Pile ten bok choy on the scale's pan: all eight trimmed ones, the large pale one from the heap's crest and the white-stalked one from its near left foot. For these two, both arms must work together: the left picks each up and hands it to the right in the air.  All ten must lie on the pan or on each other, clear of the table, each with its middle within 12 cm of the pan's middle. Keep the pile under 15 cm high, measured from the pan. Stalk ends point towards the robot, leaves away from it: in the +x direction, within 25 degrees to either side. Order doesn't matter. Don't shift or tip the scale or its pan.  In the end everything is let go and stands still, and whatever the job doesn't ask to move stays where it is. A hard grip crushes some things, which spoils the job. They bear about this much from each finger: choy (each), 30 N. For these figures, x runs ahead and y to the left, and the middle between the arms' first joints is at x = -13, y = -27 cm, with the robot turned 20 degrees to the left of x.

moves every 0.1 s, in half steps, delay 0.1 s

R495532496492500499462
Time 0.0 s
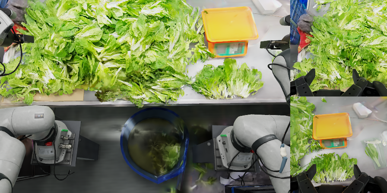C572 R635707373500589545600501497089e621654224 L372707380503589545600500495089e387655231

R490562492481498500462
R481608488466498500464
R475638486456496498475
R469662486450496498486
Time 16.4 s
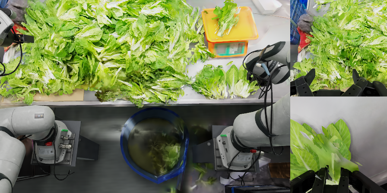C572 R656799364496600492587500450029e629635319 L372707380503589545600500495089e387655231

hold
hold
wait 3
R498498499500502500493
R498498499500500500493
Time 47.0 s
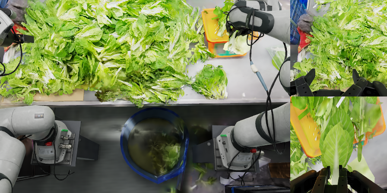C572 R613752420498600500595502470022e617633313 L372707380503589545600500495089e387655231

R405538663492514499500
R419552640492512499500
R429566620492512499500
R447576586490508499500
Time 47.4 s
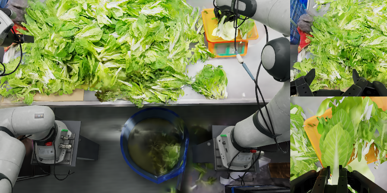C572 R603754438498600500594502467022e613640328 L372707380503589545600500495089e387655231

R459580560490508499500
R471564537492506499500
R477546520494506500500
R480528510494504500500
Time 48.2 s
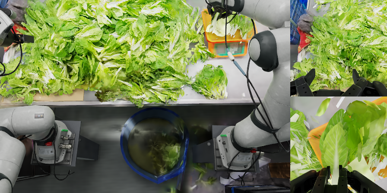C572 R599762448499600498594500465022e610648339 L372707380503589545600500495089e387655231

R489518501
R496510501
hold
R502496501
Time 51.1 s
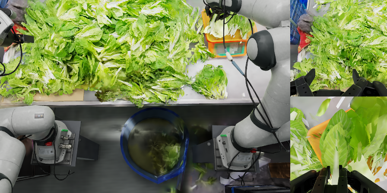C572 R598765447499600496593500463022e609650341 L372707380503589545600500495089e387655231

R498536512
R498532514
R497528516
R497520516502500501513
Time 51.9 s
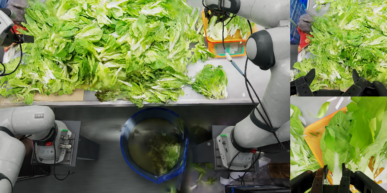C572 R597768446499600495593499463035e609651341 L372707380503589545600500495089e387655231

R499466515
R503442497502496501500
R508424475500494500500
R517426430496488501500
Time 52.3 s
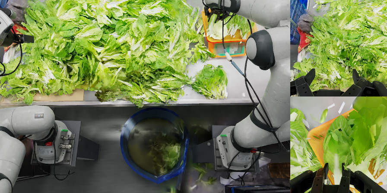C572 R597766449498600497593501464035e609650341 L372707380503589545600500495089e387655231

R526432388492482499500
R534454343490476499500
R542472314488474498500
R545492296489470496509
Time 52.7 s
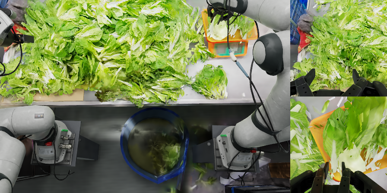C572 R598758438497600495596501471035e611643332 L372707380503589545600500495089e387655231

R548506293490468497509
R547524297494466498507
R546538300496464499500
R545548304496462499500
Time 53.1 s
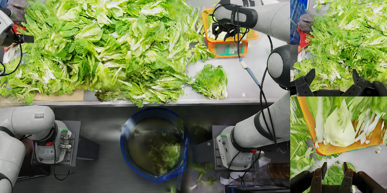C572 R604761412498599488599500485044e615634317 L372707380503589545600500495089e387655231

R543554308496462499500
R542558320496464499500
R540560330498466499500
R537564354500472500500
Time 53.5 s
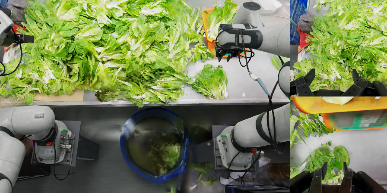C572 R609772385500598483600500502043e617630306 L372707380503589545600500495089e387655231

R532568376500478500500
R525564409503484499500
R521558435503490499500
R517536466504492499500
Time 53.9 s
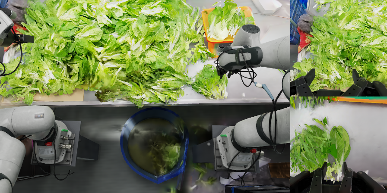C572 R612783367501598481599501511043e618629302 L372707380503589545600500495089e387655231

R515518486503494499500
R513506498
R511500504
R511498504
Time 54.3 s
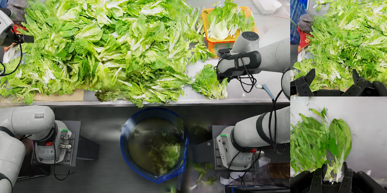C572 R612787364502598482599501512043e618629303 L372707380503589545600500495089e387655231

R511498504
R511498504
R508498502
R504498501
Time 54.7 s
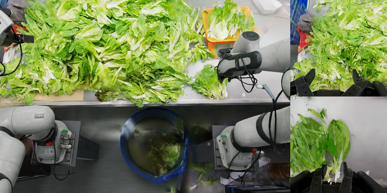C572 R613787364502598482599500514043e618629303 L372707380503589545600500495089e387655231

hold
hold
hold
R497516501
R497534503500502500500
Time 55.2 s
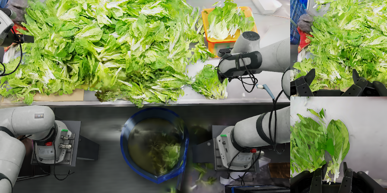C572 R614787364503598483599500514043e618629304 L372707380503589545600500495089e387655231

R497556501
R496574499
R496574499
R494566498
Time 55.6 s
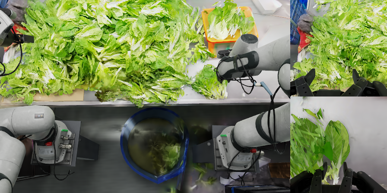C572 R614792365503599484599499514043e617631309 L372707380503589545600500495089e387655231

R493546502
R491526508
R489512509
R489506507
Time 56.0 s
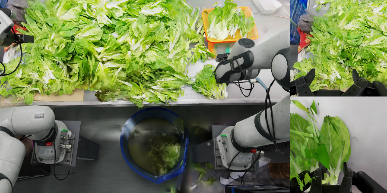C572 R615798364503598483599499514043e616633316 L372707380503589545600500495089e387655231

R488504505499504502479
R489502503499504502479
R489502503499504502482
R489504501499504502492
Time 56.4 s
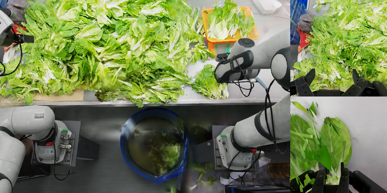C572 R615799364503598483599499514026e616634316 L372707380503589545600500495089e387655231

R489504501
R489504501
R489504501
R491504501
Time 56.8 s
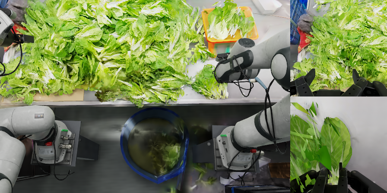C572 R614799364503599483599499513022e616634316 L372707380503589545600500495089e387655231

R493502502
R496502501
hold
hold
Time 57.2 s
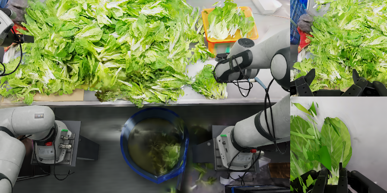C572 R614799364502599483599500512022e616634317 L372707380503589545600500495089e387655231

hold
hold
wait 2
R499500502500500500506
R499500502500500500506
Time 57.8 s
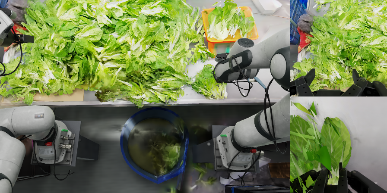C572 R613799364502598483599500512023e616634317 L372707380503589545600500495089e387655231

R499500502500500500505
hold
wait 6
R501500498500500500493
R501500498500500500493
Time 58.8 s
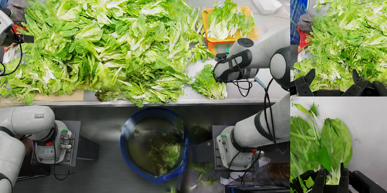C572 R613799364502598483599500513028e615634317 L372707380503589545600500495089e387655231

R501500498500500500495
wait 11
R501478498
R503456499
R501414504500502500500
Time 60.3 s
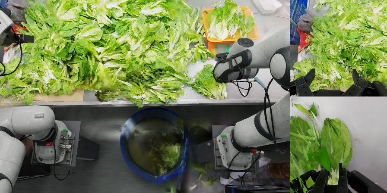C572 R613799364502598483599500512022e616633316 L372707380503589545600500495089e387655231

R501376511500504500500
R501336523503510499500
R504310533503514499500
R505306548503520497500
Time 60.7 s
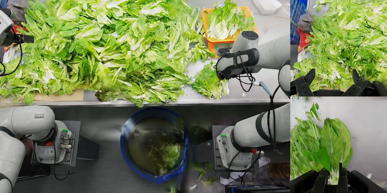C572 R612786366500598481599502511022e618630305 L372707380503589545600500495089e387655231

R511312558504526495500
R514348587502534494500
R519384611500538494500
R520430645497546495500
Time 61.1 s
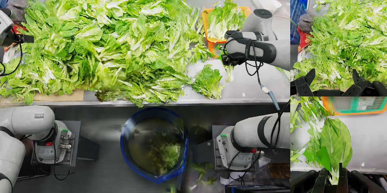C572 R611761376498599484600502500022e621627289 L372707380503589545600500495089e387655231

R520466673496550494500
R518498685493552496500
R516518690491550495500
R515538669489542496500
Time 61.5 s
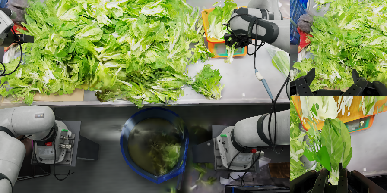C572 R612753398494599488598503478022e620629300 L372707380503589545600500495089e387655231

R513550647489536496500
R512556607490526497500
R511556575493518496500
R511536544495512496500
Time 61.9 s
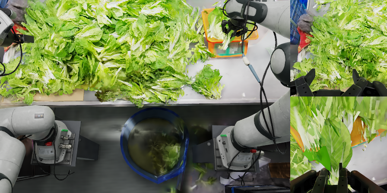C572 R613760417493599486593502464022e617635320 L372707380503589545600500495089e387655231

R510516528497510497500
R510498520499508497500
R510490516499508497500
R511490512499508497500
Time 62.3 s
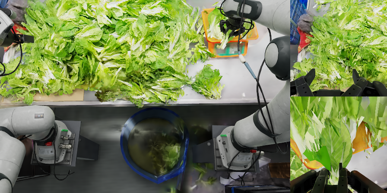C572 R613764421493599485593501463022e616638326 L372707380503589545600500495089e387655231

R510492508499508497500
R509496505
R506498500
hold
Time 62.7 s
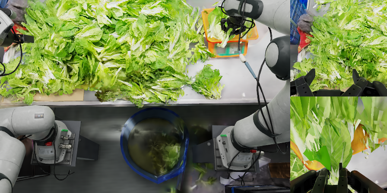C572 R614763422493599486592501460022e616639326 L372707380503589545600500495089e387655231

hold
hold
hold
hold
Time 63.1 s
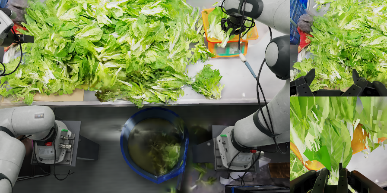C572 R614763422493599485591500459022e617639327 L372707380503589545600500495089e387655231

hold
hold
hold
hold
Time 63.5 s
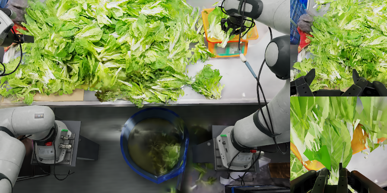C572 R614763422494599485591500460022e617639327 L372707380503589545600500495089e387655231

R499512502
R499526504
R501532504
R500534506
R501526509
R498518512
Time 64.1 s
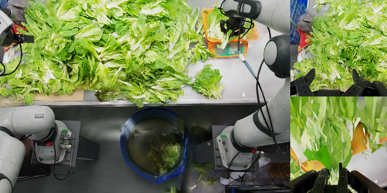C572 R614767421494598483591498460022e616640328 L372707380503589545600500495089e387655231

R498512512504500501513
R500508513506500502513
R500508513506500502511
R498506512
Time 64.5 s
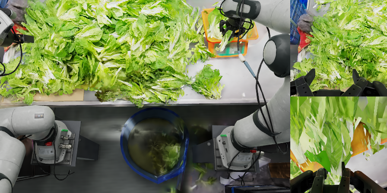C572 R614767421494598483591498460035e616640329 L372707380503589545600500495089e387655231

R498482508
R496458505
R492436485501490503500
R487420462499484502500
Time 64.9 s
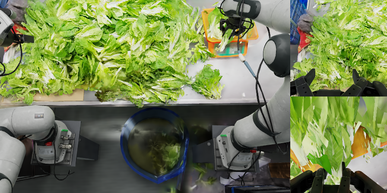C572 R614766423494599485591499460036e616640329 L372707380503589545600500495089e387655231

R476432412496466501515
R467450374496450501515
R457484328494434500513
R450510299494424500500
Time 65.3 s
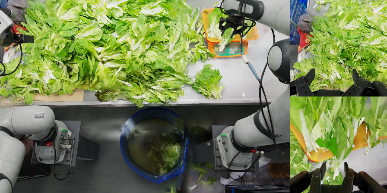C572 R610759414497598483598500478051e616635320 L372707380503589545600500495089e387655231

R448526285496420499500
R448534285500416500500
R453538294502418501500
R457542301501422503500
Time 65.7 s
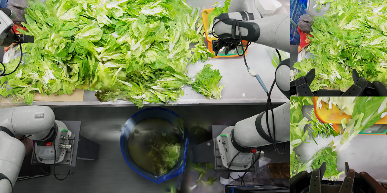C572 R602764390504598478599499513051e616630307 L372707380503589545600500495089e387655231

R466550327503436503500
R473560350503448503500
R485562390503464503500
R493564418504478501500
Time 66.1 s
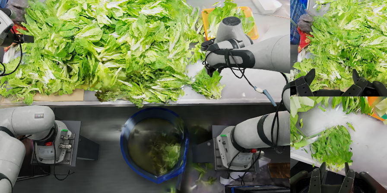C572 R595773367510597479591500542051e615628296 L372707380503589545600500495089e387655231

R499542451504488501500
R502522473504492501500
R502508486504494501500
R501500492
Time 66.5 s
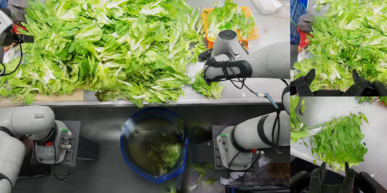C572 R594779359510598481588500547051e615628295 L372707380503589545600500495089e387655231

R501500492
R501500492
R501500490
R502498492
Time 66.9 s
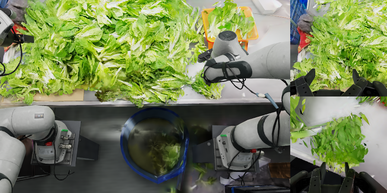C572 R594780359511598481588499548051e615628295 L372707380503589545600500495089e387655231

R503494497
R504494499
R504494501
R502496501
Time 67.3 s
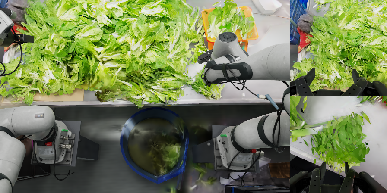C572 R594779358510598482587499549051e615628294 L372707380503589545600500495089e387655231

hold
hold
hold
hold
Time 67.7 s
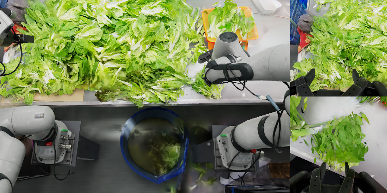C572 R594779358510598483587499549051e615628294 L372707380503589545600500495089e387655231

R500520500
R500536500
R500558500
R500576500
R499576502
R499570504
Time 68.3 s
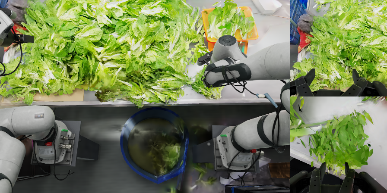C572 R594786358510598483586500550051e614629299 L372707380503589545600500495089e387655231

R498550506496506499500
R499532508496506499500
R498518512498506499500
R498510514
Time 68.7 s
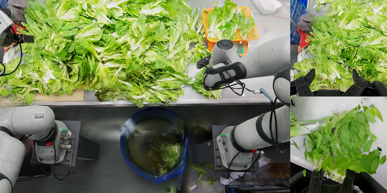C572 R595791357510598482586500550051e612630305 L372707380503589545600500495089e387655231

R496508511501504498479
R497506510501504498479
R498508508500504500481
R498508506500504500492
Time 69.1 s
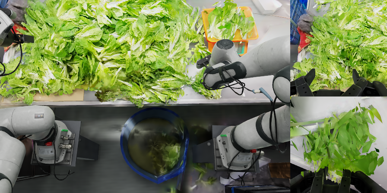C572 R595791357510598482587500550033e612630306 L372707380503589545600500495089e387655231

R498508506
R498508506
R498508506
R498506506
R498506506
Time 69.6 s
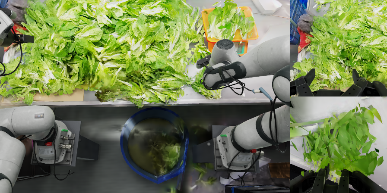C572 R595791357510598482587500549029e612630306 L372707380503589545600500495089e387655231

R497504503
R497502503
R497500503
R497500503
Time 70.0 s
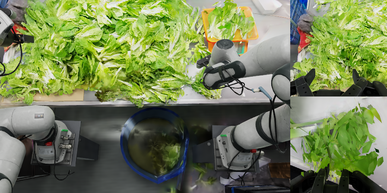C572 R595792357510598482587500548029e612631307 L372707380503589545600500495089e387655231

R497500503
R497500503500500500506
R497500503500500500506
R497500501500500500505
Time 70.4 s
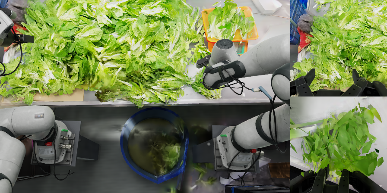C572 R595792358510598482588500548033e612631307 L372707380503589545600500495089e387655231

hold
R501498496
R502498494
R502498494
R502498494
R502498494
R502498494
R502498494500500500493
R502498494500500500493
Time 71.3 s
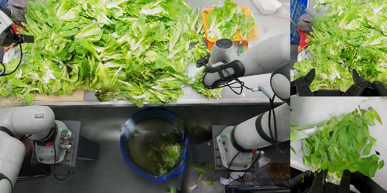C572 R594792358510598482588500548035e611631308 L372707380503589545600500495089e387655231

R502498494500500500495
R502498494
R502498494
R502498494
R502498494
R501498496
hold
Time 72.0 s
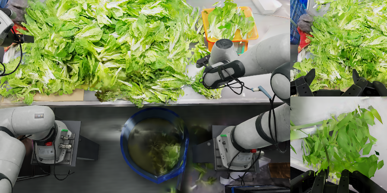C572 R594792358510598482588500548030e612631308 L372707380503589545600500495089e387655231

hold
hold
hold
hold
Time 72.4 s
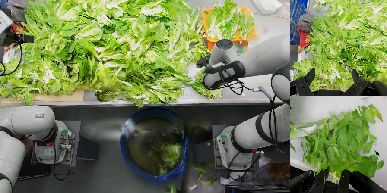C572 R595792357510598482588500548030e612631307 L372707380503589545600500495089e387655232

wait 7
R499480504 L497530497491510503463
R499460504 L494558494480520508463
R500428513498504499500 L487602489466534514466
R503400518498506499500 L483636488456542519476
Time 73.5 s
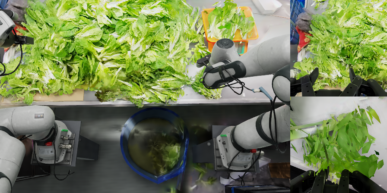C572 R595790358510598482588500547030e612630305 L371710379502591541600502490072e386653234

R502372539496512499500 L481662488447550521486
R504356554496516499500 L481674488443556521495
R507350576496524501500 L478678489440558523500
R512354592496532501500 L477678494442558523500
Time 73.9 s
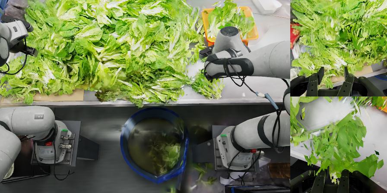C572 R594773363509598481591500542030e616628293 L369732376499598517594507466053e383641248

R516380612492540499500 L473674498445556522500
R517404628490548499500 L473672500447554521500
R517444648488554498500 L473660500456544517500
R515478667484560497500 L473650500464536514500
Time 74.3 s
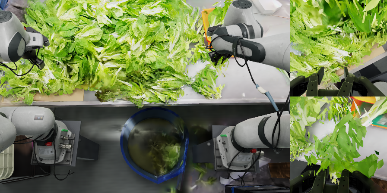C572 R595753379504598481597501523030e618628291 L366756372489599492581504442053e380630274

R515506681482564498500 L475626500476526509500
R514524692480566498500 L477604499486518504500
R514536690480564498500 L482566503493510502500
R515542681482560498500 L484534503497506501500
